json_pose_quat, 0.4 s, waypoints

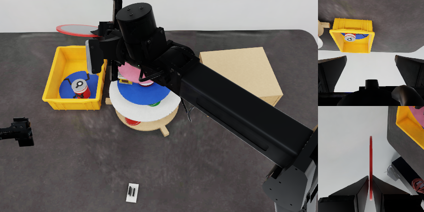R 439 141 331, 64 70 -30, -54 13 -83, 4. L 257 340 233, 70 6 -71, -9 100 0, 84. Camera 6 -3 734, 51 0 -86, -1 -100 -1
{"right": {"position": [0.439, 0.141, 0.331], "rotation": [0.586, -0.655, 0.472, -0.069], "gripper": 0.004}, "left": {"position": [0.257, 0.340, 0.233], "rotation": [0.381, -0.040, 0.923, 0.017], "gripper": 0.084}}

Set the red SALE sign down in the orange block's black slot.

{"right": {"position": [0.439, 0.101, 0.361], "rotation": [0.558, -0.654, 0.502, 0.093], "gripper": 0.000}, "left": {"rotation": [0.381, -0.039, 0.923, 0.016]}}
